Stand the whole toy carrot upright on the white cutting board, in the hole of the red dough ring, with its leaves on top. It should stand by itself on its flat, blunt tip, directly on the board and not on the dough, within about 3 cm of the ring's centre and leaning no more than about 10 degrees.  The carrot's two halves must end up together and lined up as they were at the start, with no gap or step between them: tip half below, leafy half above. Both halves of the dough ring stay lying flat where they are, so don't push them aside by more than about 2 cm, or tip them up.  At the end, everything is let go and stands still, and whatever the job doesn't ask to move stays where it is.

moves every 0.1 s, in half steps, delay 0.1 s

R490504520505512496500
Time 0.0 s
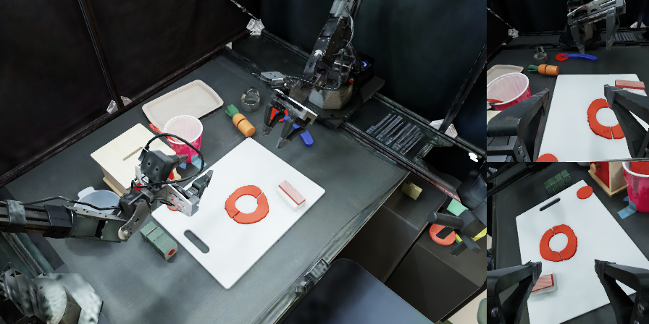C551 R517683411446567448541467415063 L477667382559515579579504439062

R480510540508524491500
R473510552511534486500
R469506554510538483500
R470502550509538482500
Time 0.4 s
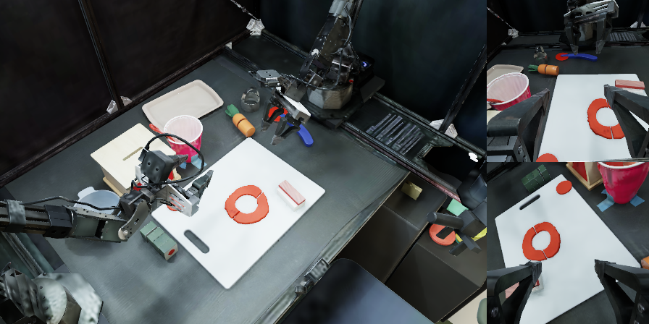C551 R514687420445575464524472407063 L477667382559515579579504439062

R470500545507538481500
R473502544506538478500
R474502543506538475500
R474500538504536474500
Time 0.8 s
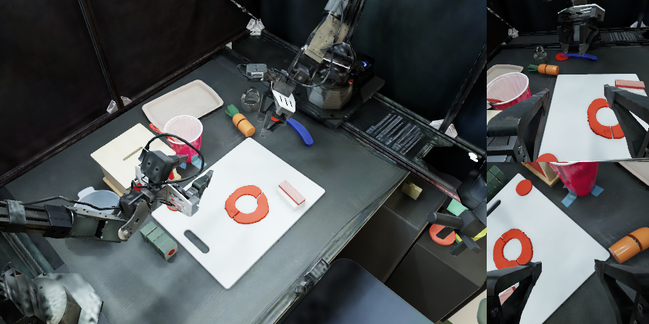C551 R510689429450584481498477403063 L477667382559515579579504439062

R474500535503536476500
R476500535501536475500
R476500532500536474500
R475498534497534475500
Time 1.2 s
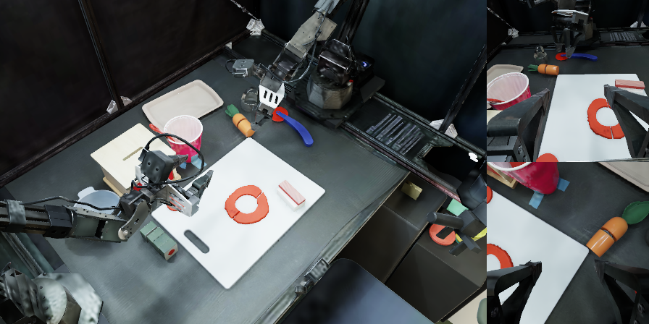C551 R507691437462592494474483405063 L477667382559515579579504439062

R476498532495534474500
R477498530492534474500
R477498530492534474500
R475498529491534473500
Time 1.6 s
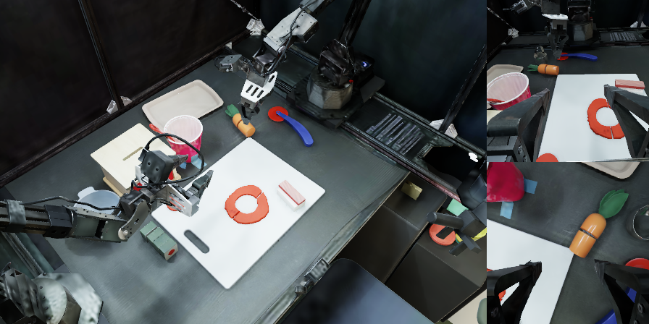C551 R504692444479598498452488413063 L477667382559515579579504439062

R476498528488534474500
R476500528485532475500
R477500526483532473500
R477502526483530473500
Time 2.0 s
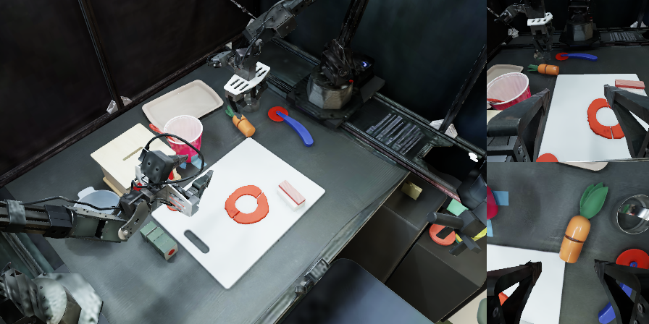C551 R502694450496600494435493425063 L477667382559515579579504439062

R477504526482530475500
R479508522480528476500
R481510516480524479500
R482506510483518485500
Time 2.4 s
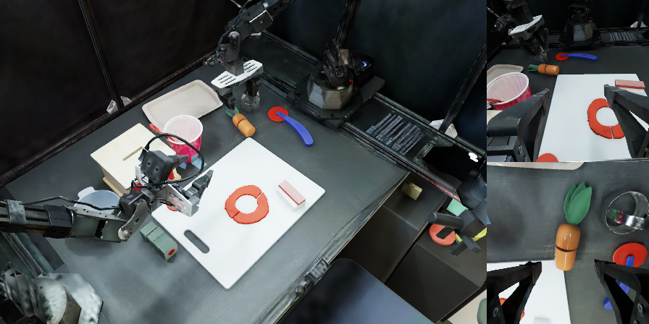C551 R499697455512598483422499437063 L477667382559515579579504439062

R487506502489512491500
R489506498493508496500
R489506495496504500500
R490506496496504500500
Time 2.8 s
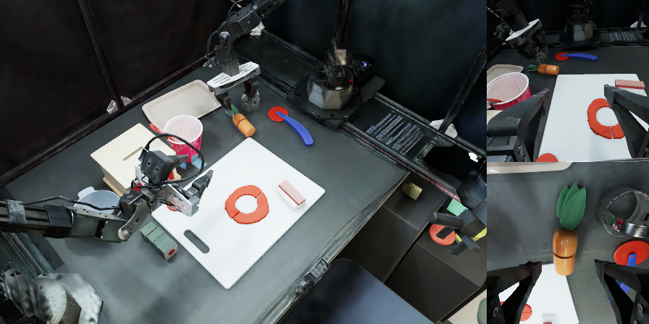C551 R499700455517596478419501441063 L477667382559515579579504439062

R489508498496504500500
R489506498496504500500
R491500499
R490496496
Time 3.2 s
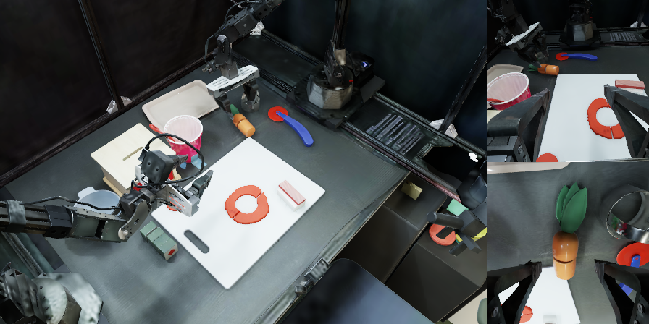C551 R499702455519595477418502442063 L477667382559515579579504439062

R489492498
R491492499
R489492498
R489492498
R492492498
R494494499
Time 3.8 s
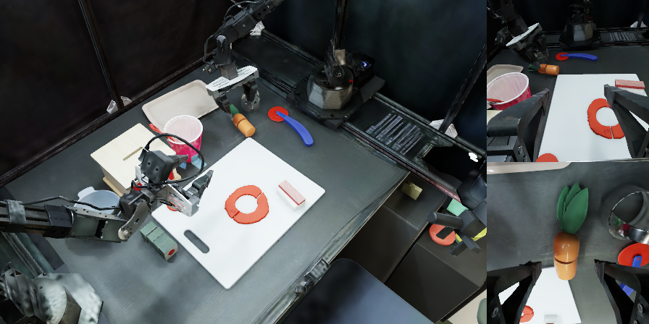C551 R499702455519595476418502443063 L477667382559515579579504439062

R496496500
R497494501
R497496501
R498496499
hold
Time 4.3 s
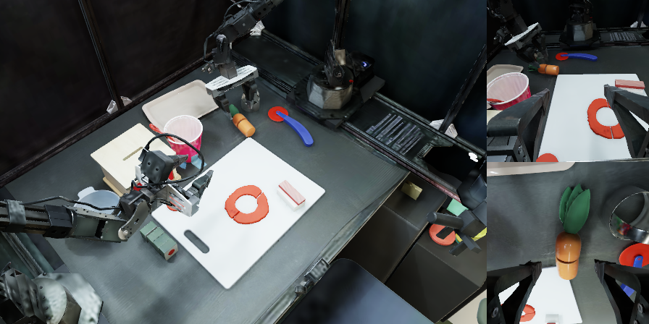C551 R498702455518595476418501443063 L477667382559515579579504439062

hold
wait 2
R502520497500502500500
R505534496500504500500
R511538497
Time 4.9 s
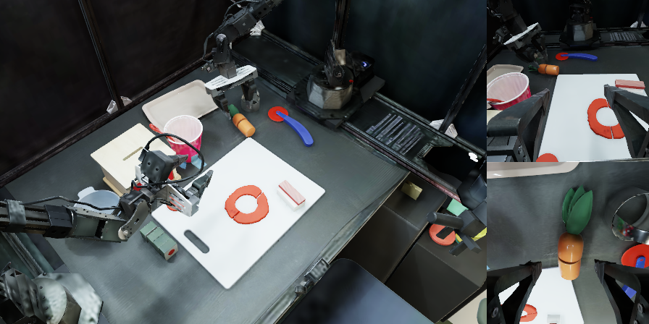C551 R497703454515596475417498444063 L477667382559515579579504439062

R516538496
R518538494
R519536493
R519530493
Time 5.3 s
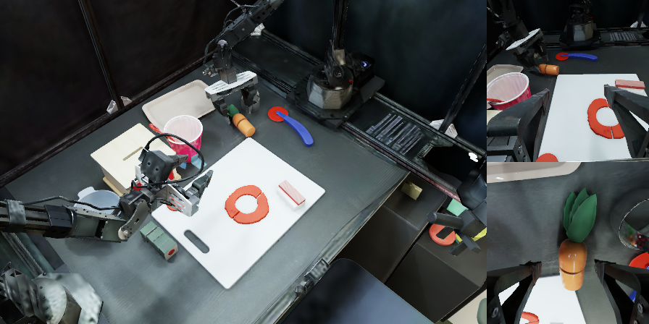C551 R497707454514596475416498445063 L477667382559515579579504439062

R520528491
R519528493
R519528493
R519524493
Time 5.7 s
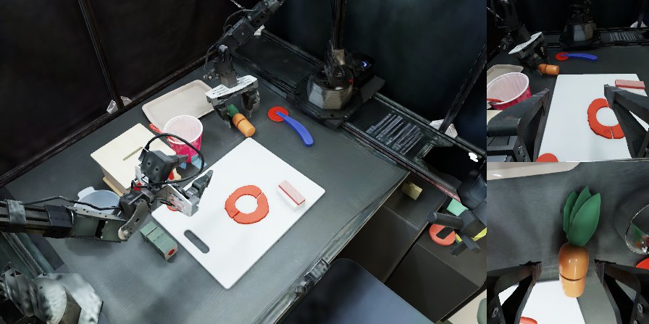C551 R497710453514596475416498445063 L477667382559515579579504439062

R519522493
R519518495500498496486
R519514495501498494486
R518512497501498494492
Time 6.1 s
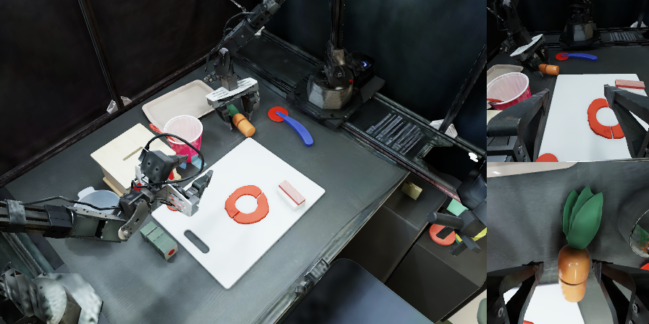C551 R497711453514596475416498446051 L477667382559515579579504439062

R516512496500498493500
R518512497501498494500
R515510498
R513508498499498497478
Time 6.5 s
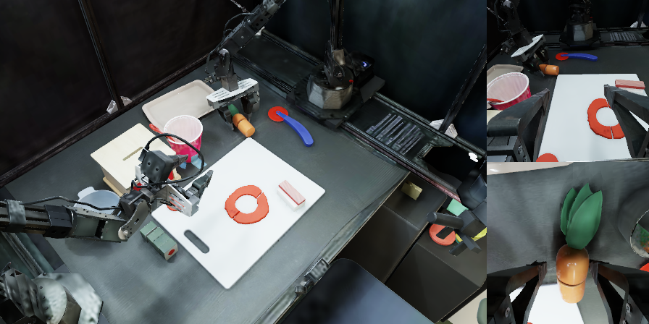C551 R498712453515596475417499445050 L477667382559515579579504439062

R508506498499500497478
R506504501499500497488
R504504500501500498491
R504504500501500498491
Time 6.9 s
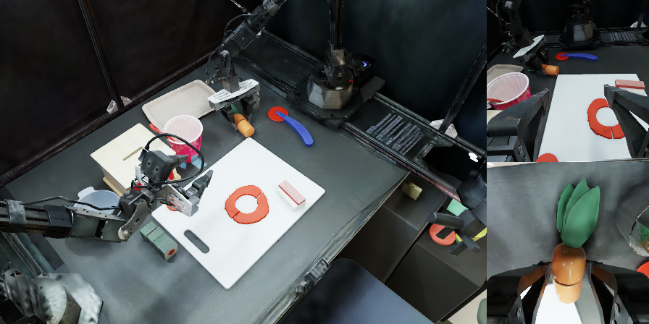C551 R499712453516596475417499445037 L477667382559515579579504439062

R503504499500500500491
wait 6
R502478501
R500456500
R499430497512492507490
R491414495520486517490
R483414485527478526490
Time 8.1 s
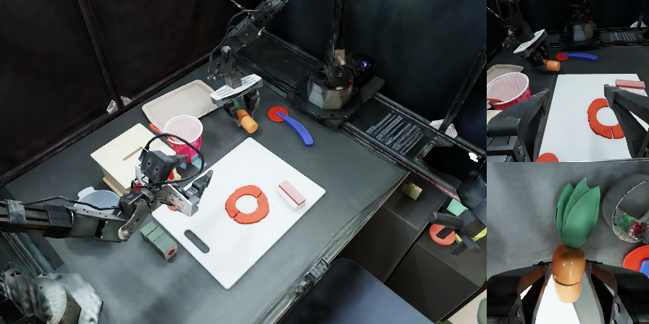C551 R502705453517597482418503442037 L477667382559515579579504439062

R484422481527476528490
R481434470528474531490
R481440462525472532490
R483450455525470532490
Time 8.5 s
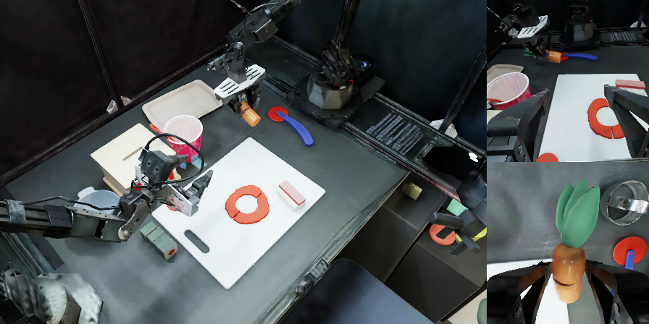C551 R502696448506600501428505431037 L477667382559515579579504439062

R483458447523470531490
R483466443523470531490
R483472440523470531490
R485476437523470531490
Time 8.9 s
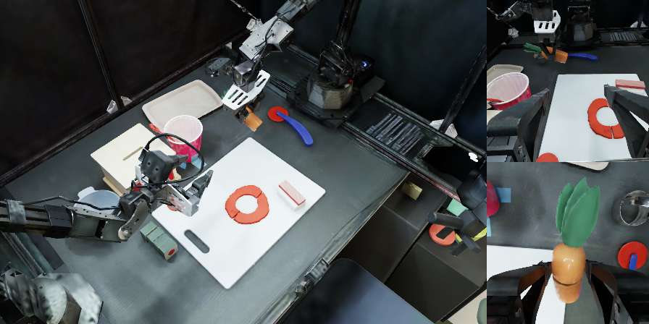C551 R502692440489598516441507420037 L477667382559515579579504439062

R484480434522472532490
R485480432520472536490
R485480432518472536490
R483478431515472537490
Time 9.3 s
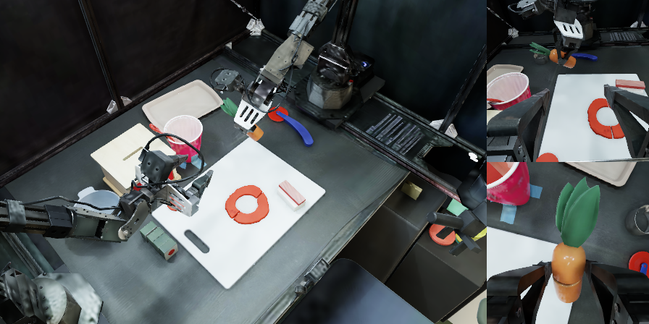C551 R502692429469591527454510412037 L477667382559515579579504439062

R484478427514474539490
R486480426510474541490
R488478424507474542490
R489478423504474543490
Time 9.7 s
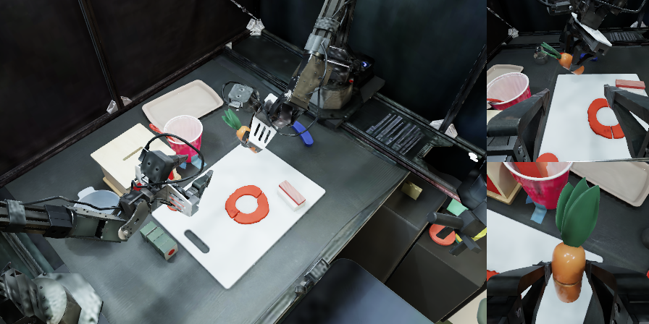C551 R502691419446579528466510407037 L477667382559515579579504439062

R487476422502474543490
R489476418497474543490
R490474417495474544490
R491476415493474542490
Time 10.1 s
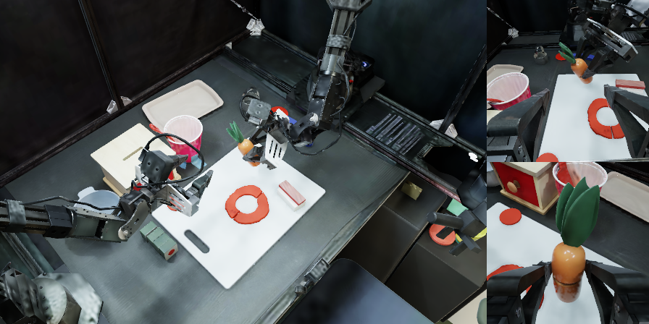C551 R501691407426564520478505403037 L477667382559515579579504439062

R492476413491474541490
R493482411487472541490
R495490415489472538490
R496488437491480527490
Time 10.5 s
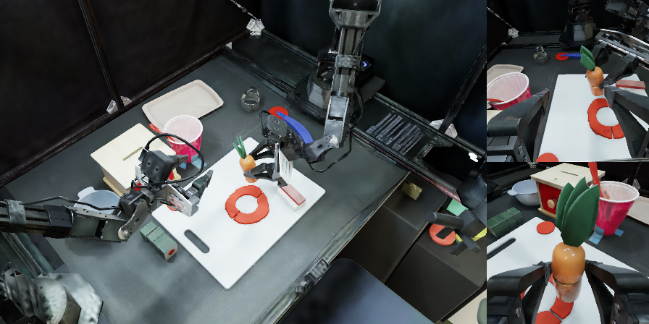C551 R501692394411546505494498400037 L477667382559515579579504439062

R496498453493484519490
R493502461492488516490
R497506463493488515490
R496502467494490513490
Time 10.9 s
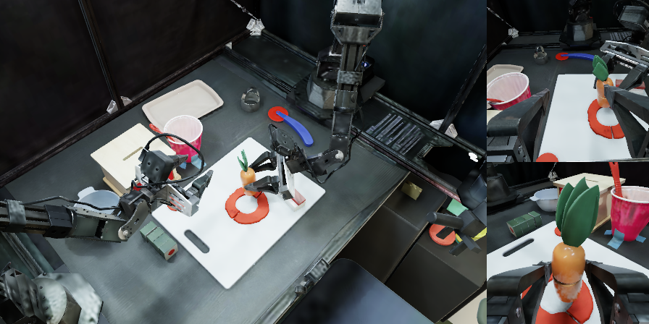C551 R501696389408538497502497400037 L477667382559515579579504439062

R497494475494494510490
R497492482493496507490
R497492486492498505490
R498494485492498505490
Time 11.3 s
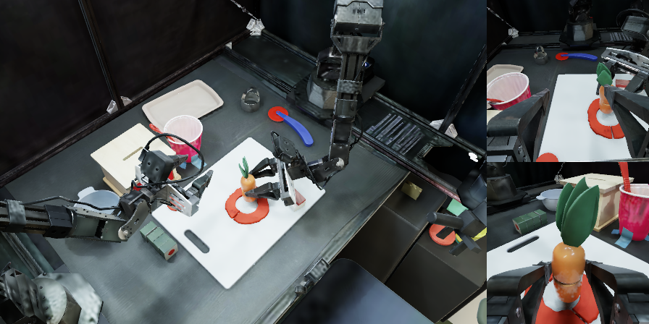C551 R501698388407536495504497400037 L477667382559515579579504439062

R497498486495498504490
R497496486495498504490
R497494486495498504490
R498490487492498505490
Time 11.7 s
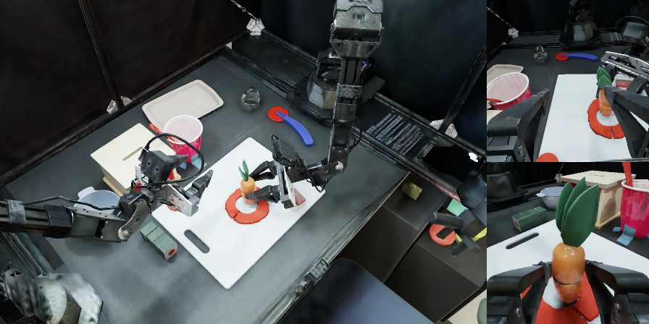C551 R501701387407535495505497400037 L477667382559515579579504439062

R498484485492498505490
R496482488493500503490
R497482489493500503490
R497480489493500503490
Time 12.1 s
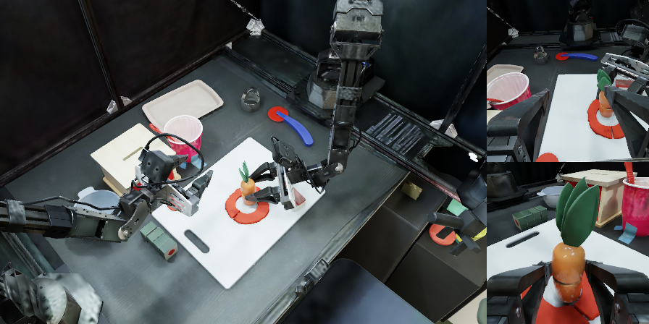C551 R501701387407535494505497400037 L477667382559515579579504439062

R497480489493500503490
R497482489495500504490
R497484489
R500486493
R500494496
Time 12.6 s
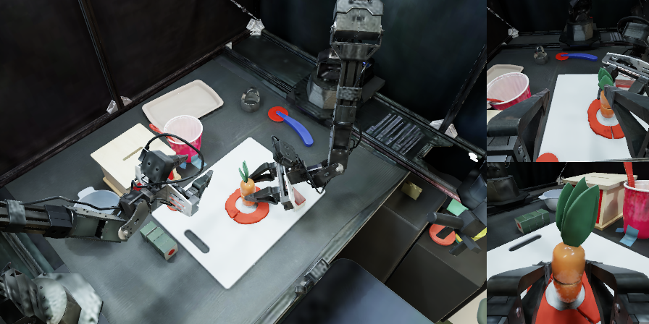C551 R500700386406534494505495400037 L477667382559515579579504439062

R498494499
R498494499
hold
hold
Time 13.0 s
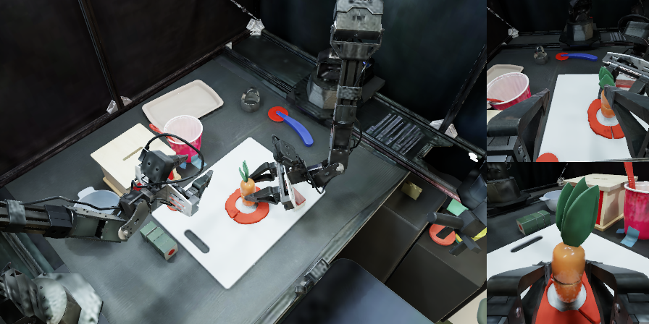C551 R500699386406533493505495400037 L477667382559515579579504439062

hold
R497504498
R492510498502500501490
R494510499
R491518504
R492526505504502500490
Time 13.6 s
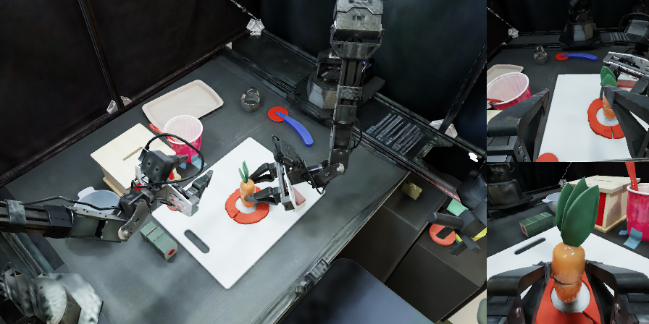C551 R500699384406532492506494400037 L477667382559515579579504439062

R494528506
R493526507
R494520506
R494516506
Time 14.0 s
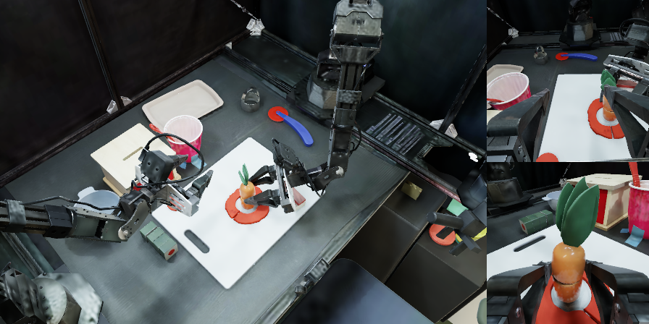C551 R500701384406532492506495400037 L477667382559515579579504439062

R494516506
R495514509
R493512507
R496512507
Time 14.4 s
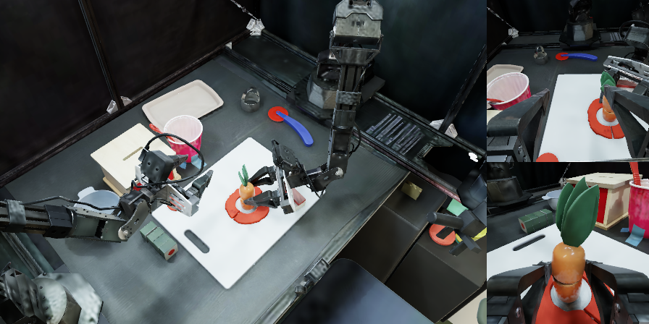C551 R500702384406532493506495400037 L477667382559515579579504439062

R498506503
R498504503
R499504502
hold
R501504503
R498502503
R501504503
hold
R500504504
hold
R501502503
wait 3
R501502503501500498514
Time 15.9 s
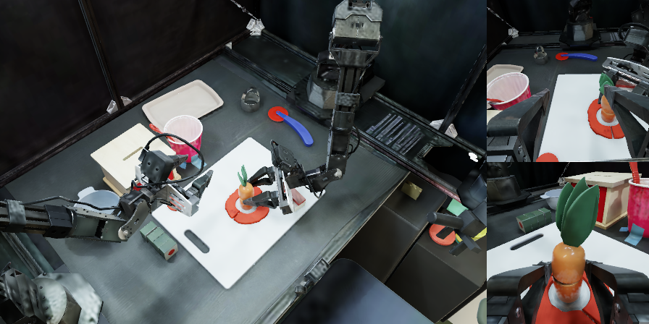C551 R499702385406532493506495400037 L477667382559515579579504439062

R499502502501500498506
hold
hold
R504496498
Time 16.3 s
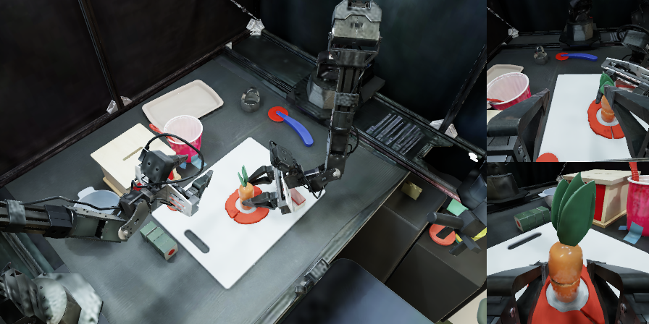C551 R499703385406533494505496400043 L477667382559515579579504439062

R501496498
R501496498
R501496498501498503519
R501498498499498502519
R502498497499498502511
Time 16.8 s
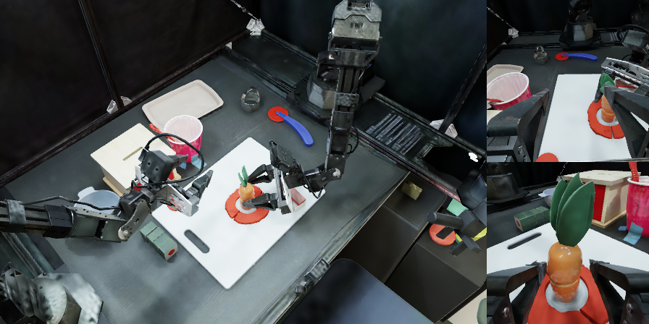C551 R499703385406533494505496400060 L477667382559515579579504439062

R502498497
hold
hold
R502498497
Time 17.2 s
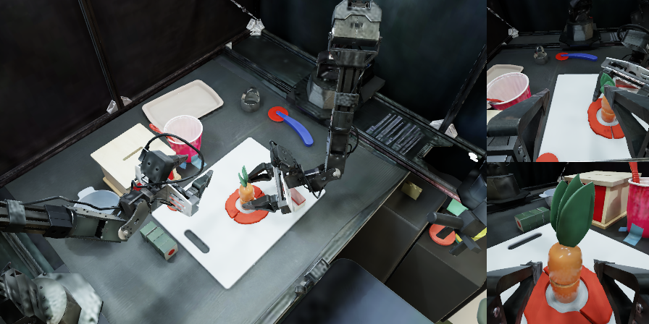C551 R499703385406533493506496400061 L477667382559515579579504439062

R516496500
R532488501
R555476503
R570460501
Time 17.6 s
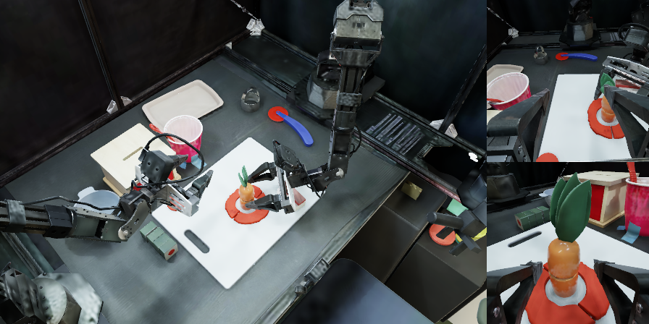C551 R503702386406532494505496400061 L477667382559515579579504439062

R576446502
R574436505
R560430506
R549428504
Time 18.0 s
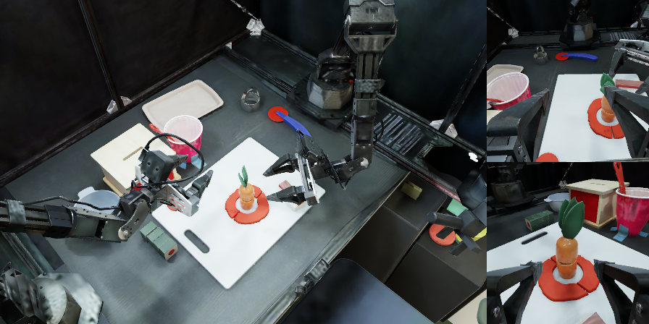C551 R516692386406532493506496400061 L477667382559515579579504439062

R527452505
R513476501
R503490499
R502494497
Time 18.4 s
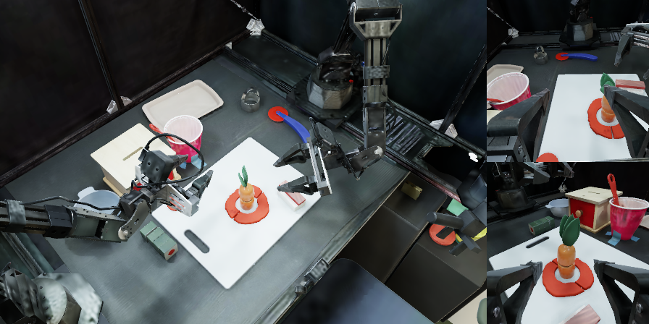C551 R519687387406532493506496400061 L477667382559515579579504439062

R502494497
R500494496
R502496497
R502496497
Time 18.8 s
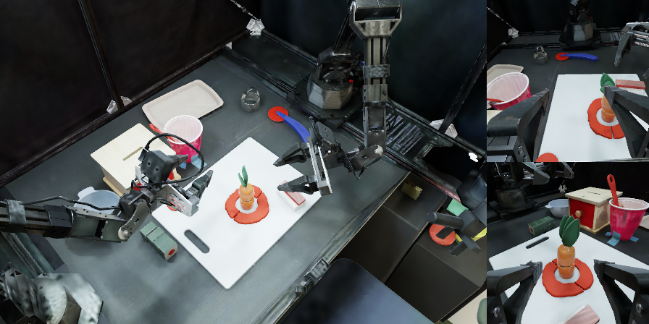C551 R519686387406532493506496400061 L477667382559515579579504439062

R502498497
R500498496
hold
hold
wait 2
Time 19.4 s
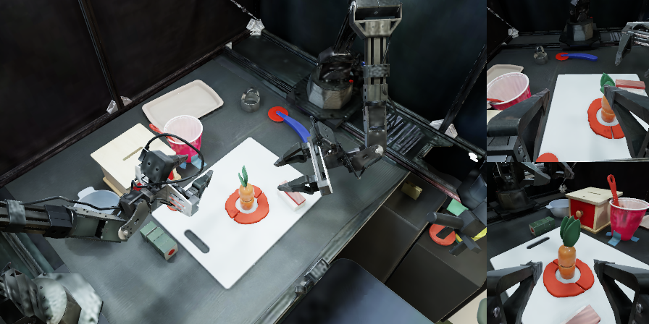C551 R519686387406532493506496400061 L477667382559515579579504439062

hold
hold
hold
hold
